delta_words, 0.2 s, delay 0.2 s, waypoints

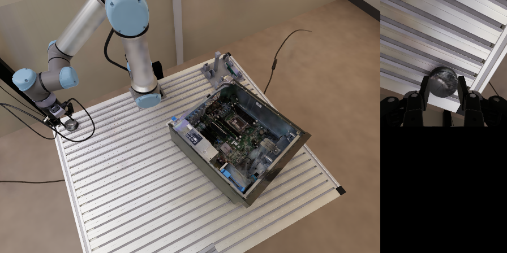R -592 901 499, 0 100 0, -64 0 -77, 40. Camera 997, 0 89 46, 100 0 0

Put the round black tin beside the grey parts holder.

R left 17 down 24 away 16 tipaway 0 open 47
